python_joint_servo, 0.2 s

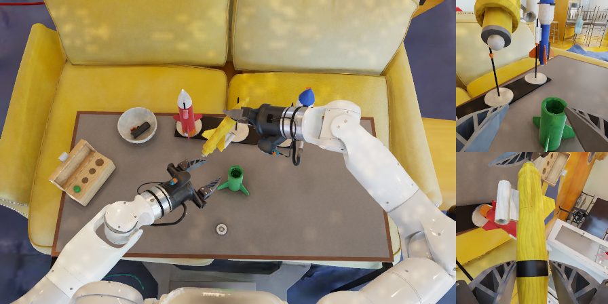R joints -26 -36 27 -100 -36 -40 25, 515 -5 515, 34 79 -51, -21 59 78, 30. L joints 104 -38 -71 -118 -35 8 -13, 416 54 363, 64 -70 -30, -74 -68 0, 58. Camera -14 3 1459, 41 0 -91, 5 -100 2
right.servo_j([-0.458, -0.636, 0.465, -1.737, -0.624, -0.692, 0.435])
right.gripper.move(0.030)
left.servo_j([1.819, -0.666, -1.235, -2.067, -0.619, 0.148, -0.235])
left.gripper.move(0.058)

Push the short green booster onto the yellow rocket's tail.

right.gripper.move(0.000)
left.servo_j([1.742, -0.788, -1.088, -1.971, -0.501, 0.149, -0.202])
left.gripper.move(0.065)
